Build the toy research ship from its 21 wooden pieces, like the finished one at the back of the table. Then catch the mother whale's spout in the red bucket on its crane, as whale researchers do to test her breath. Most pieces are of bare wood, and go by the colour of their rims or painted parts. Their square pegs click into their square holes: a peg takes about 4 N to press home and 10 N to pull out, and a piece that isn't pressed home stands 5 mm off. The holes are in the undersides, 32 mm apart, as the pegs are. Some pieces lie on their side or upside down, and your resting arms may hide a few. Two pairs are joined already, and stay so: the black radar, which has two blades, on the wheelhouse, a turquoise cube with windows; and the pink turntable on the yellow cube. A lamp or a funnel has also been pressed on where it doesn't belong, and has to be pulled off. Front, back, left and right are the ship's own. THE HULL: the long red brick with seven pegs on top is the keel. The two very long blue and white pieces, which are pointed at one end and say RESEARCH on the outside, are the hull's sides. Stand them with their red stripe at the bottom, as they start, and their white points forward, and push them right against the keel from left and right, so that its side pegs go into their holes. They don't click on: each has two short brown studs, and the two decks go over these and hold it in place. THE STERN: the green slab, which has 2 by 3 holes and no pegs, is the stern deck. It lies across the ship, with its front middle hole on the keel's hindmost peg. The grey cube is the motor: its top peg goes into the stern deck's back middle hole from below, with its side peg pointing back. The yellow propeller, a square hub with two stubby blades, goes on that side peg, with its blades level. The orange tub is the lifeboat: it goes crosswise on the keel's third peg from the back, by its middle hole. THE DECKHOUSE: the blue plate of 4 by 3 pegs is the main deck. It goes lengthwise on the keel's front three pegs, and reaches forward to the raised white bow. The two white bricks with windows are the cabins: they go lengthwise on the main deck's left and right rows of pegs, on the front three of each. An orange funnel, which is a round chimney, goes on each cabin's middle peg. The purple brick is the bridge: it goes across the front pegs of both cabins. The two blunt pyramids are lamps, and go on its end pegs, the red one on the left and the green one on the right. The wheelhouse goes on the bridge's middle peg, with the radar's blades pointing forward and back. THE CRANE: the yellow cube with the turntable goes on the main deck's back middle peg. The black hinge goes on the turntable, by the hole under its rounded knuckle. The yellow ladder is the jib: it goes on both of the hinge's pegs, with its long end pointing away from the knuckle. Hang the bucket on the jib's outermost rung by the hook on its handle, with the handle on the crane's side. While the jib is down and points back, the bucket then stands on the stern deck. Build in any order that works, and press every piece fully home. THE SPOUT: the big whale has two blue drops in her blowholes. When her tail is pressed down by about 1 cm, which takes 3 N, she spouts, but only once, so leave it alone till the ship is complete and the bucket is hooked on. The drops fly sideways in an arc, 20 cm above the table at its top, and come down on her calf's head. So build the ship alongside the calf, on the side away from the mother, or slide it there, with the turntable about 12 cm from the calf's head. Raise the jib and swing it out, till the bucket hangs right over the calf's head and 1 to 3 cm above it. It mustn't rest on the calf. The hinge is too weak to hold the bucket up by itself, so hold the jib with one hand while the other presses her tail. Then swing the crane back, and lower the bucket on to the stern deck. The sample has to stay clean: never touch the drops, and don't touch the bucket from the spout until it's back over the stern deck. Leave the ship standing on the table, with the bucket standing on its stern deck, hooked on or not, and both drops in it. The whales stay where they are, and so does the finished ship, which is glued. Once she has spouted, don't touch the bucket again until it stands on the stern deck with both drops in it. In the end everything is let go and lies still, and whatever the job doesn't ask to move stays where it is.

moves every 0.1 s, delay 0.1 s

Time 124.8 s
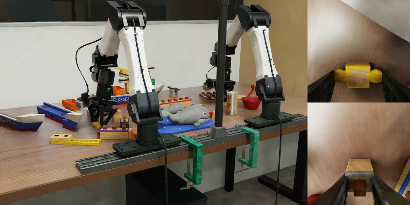C514 R585585611500600497470503595031 L452587531483597480436505577063

R484465505502508506490 L494445515507502504490
R476469504502512508490 L494439517509503504490
R472472501502515510490 L496439516509505504490
R475476501502512508490 L497456514508505503490
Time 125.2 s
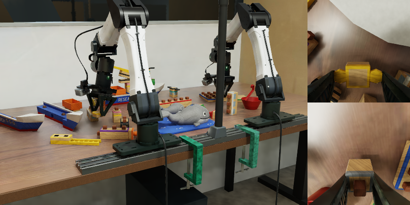C514 R582580611497600493478506597031 L452573532484597480436505577063

R470478497500514509490 L502457514508511502490
R466478496499517510490 L507454513507516500490
R468480497499515510490 L507455513507516500490
R465481495497518510490 L510460518509520500490
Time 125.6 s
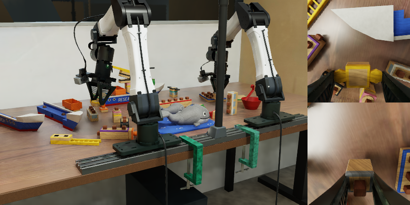C514 R576578609491599491491508599031 L452563533482597483443504582063

R461482492495520511490 L514467518509525499490
R457482489492523511490 L518473518508528499490
R455483486490524511490 L519474518509530499490
R456484486488525510490 L520477517508531499490
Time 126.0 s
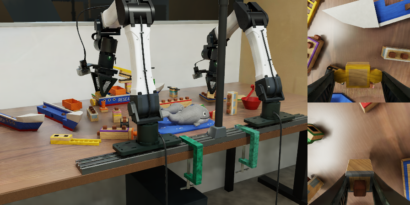C514 R567575606483598487509514599031 L455557536481598492462500593063

R456486484486525509490 L520480515508531499490
R457487483485525508490 L521483512506531500490
R458486482484525508490 L522484511506531500490
R459485482483525507490 L522484511506532501490
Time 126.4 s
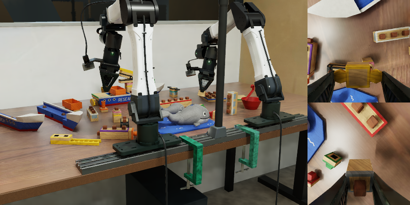C514 R557573602475595481527526593031 L459555539481598501485496599063

R460484482482525506490 L522484511506532501490
R460484481482524505490 L523484510506532501490
R460483479481523505490 L523483510507532502490
R461482478480523504490 L524483509507532502490
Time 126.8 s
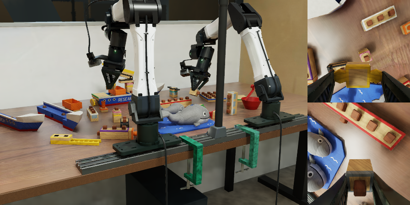C514 R547571596466590472548542577031 L464552542482598512516491598063

R462481478479522503490 L524483509507531503490
R463481478479522502490 L524483509507531504490
R464481478479521501490 L524483508506531504490
R465480477478520500490 L524483507507531504490
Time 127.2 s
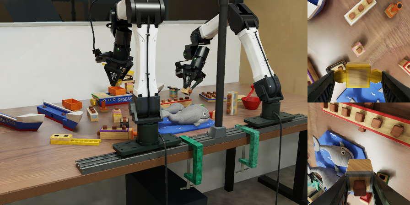C514 R539568590460585464560553559031 L469550544483596520539488591063

R466480477478520499490 L524483507507531505490
R467479477477519499490 L524483506507531505490
R468479476477519498490 L524482507507532506490
R468478477477518497490 L524482506508531506490
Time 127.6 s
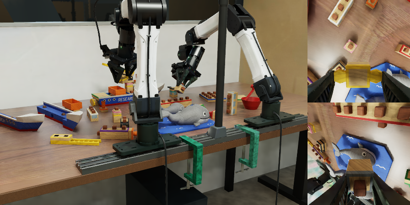C514 R531564584456578455571561536031 L474547546485595529563486577063

R469478476476518496490 L525483505508531506490
R470478476476517496490 L526483504508531507490
R471478475476517495490 L526482504508531507490
R472477475475516494490 L526482504508531508490
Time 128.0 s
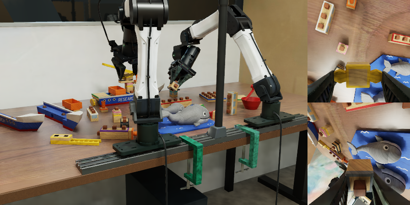C514 R523561578452570448579561511031 L479545547488592538582487557063

R473476475475515493490 L525482504509531508490
R473476476475514493490 L526483503509531508490
R474476476475513492490 L526482501509530508490
R475476475475513492490 L526482501509530509490
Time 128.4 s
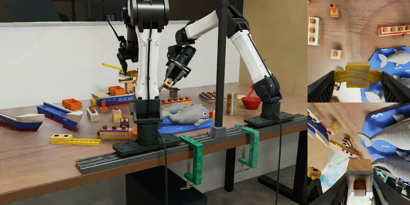C514 R517556571450562440584553486031 L484542549492588546594491533063

R476476475475513491490 L526482501510530509490
R477476476475512491490 L526482500510530510490
R478476477476511491490 L527482499510530510490
R481478480479509492490 L527482499510530511490
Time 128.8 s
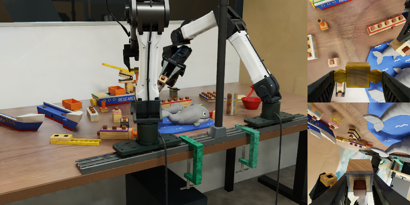C514 R511552565449554433586539466031 L489539549497584553600499507063

R484479482481507493490 L527482499511529511490
R488483487486505496490 L527482498511529511490
R491486491491503498490 L527482497511529511490
R493489493494501500490 L526482496511528511490
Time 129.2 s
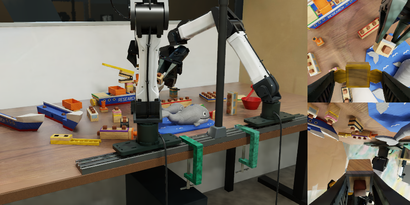C514 R508549562448548429585527456031 L494536549502580560598510483063

R493490494496500501490 L526482496511528511490
R493490494497500502490 L525490499510524509490
R494490494497500502490 L523496503509519507490
R495491495 L519500502506514504490
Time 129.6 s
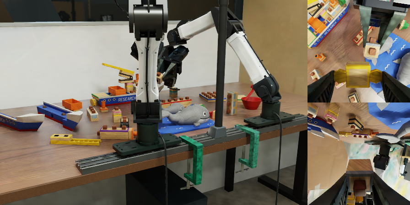C514 R507548561448546428585525454031 L500534550508574566590524463063

R497493497 L515501502504510502490
R499496499 L513500502503508501490
L513501502502507500490
L513503503502506500490
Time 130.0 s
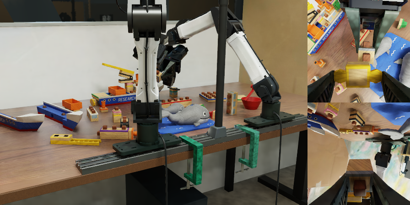C514 R506547560447544427585525454031 L501536551509573567588526460063

L512504503502505500490
L511505503501505499490
L509502502501504500490
L509500501501504500490
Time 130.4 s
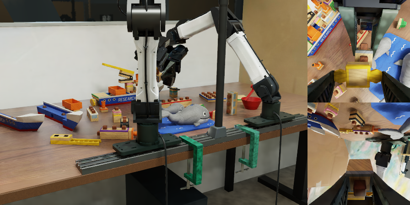C514 R506547560447544427585525454031 L502538552510573567587526458063

L509497500502504500490
L508496500502504500490
L507496499502503500490
L507496499502503500490
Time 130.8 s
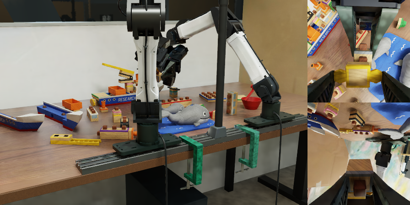C514 R506547560447544427585525454031 L503538552511573567587526458063

L506497499502503500490
L504496499
L502496499
L502496499
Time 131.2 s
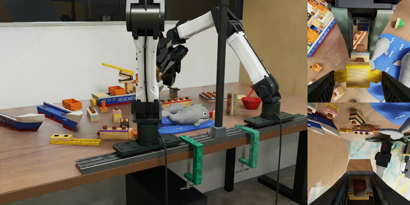C514 R506547560447544427585525454031 L504539552511573567586527456063

L502496500
L502498500
hold
hold
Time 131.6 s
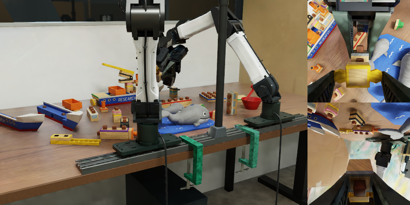C514 R506547560447544427585525454031 L504538552512572568586527456063

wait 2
L501500501
L501501503500500499490
L502502504
L502503504499501498490
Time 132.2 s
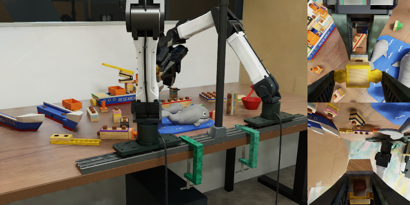C514 R506547560447544427585525454031 L505537553513571569585527456063

L502505505
L502505506498501498490
L500505505
L499504504
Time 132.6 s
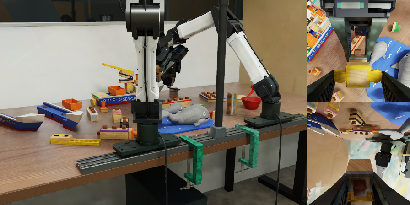C514 R506547560447544427585525454031 L506538553515572568585526454063

L499502503
L498502503
L498502503
L498501503
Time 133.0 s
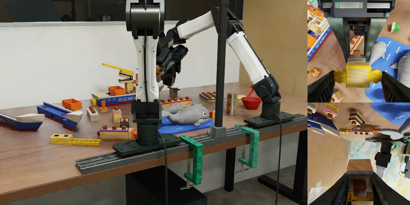C514 R506547560447544427585525454031 L506539554516572568585525454063

L498499502
L499497502
L499497502
L499497502
L499496502
L499496502
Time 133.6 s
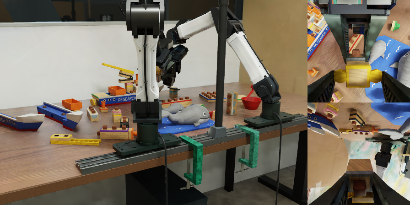C514 R506547560447544427585525454031 L506539554516573567585525453063

L499497501
hold
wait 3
L498500500
L497500500
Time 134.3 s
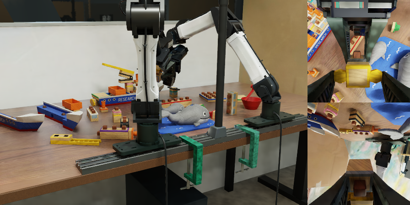C514 R506547560447544427585525454031 L506539554516572567585525454063

L497500500500499500490
hold
hold
hold
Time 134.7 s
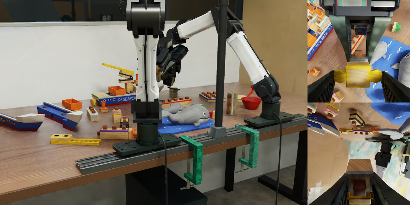C514 R506547560447544427585525454031 L505539554515572568585525454063

hold
L500501500
hold
L500502501
L500502501
L500503501
L500504501499500501490
L500505501
L500506502
L501505502
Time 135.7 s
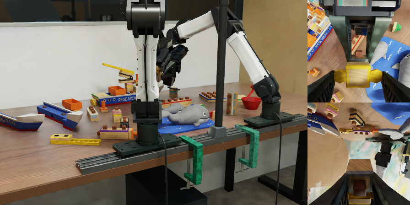C514 R506547560447544427585525454031 L505539555515572567585524454063

L500505502498500501490
L500505501
L500505501
R499498500 L500505500
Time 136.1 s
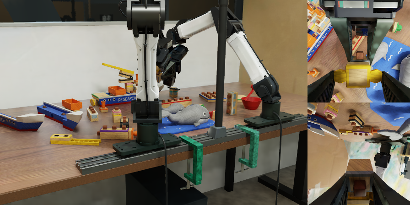C514 R507547560448545428585525454031 L505539556515572567585524454063

R499498499 L500505500
R499498499 L500505499
R499499499 L500505499
L500504500
R499498499 L500504499
R499498500 L500504499
R499498499 L500504499
R499498499 L500504499
R499498499 L500504499
R499498499 L500504499
R499498499 L500503499
R499498499 L500502498500500500490
R499498499 L500502498
R499498499 L500503497
R499498499 L500503497
L501503496499500500490
L501504496
L501504496
L501504495498500500490
L502505495
L502505495
L502505494
L502506494
L503506494497501500490
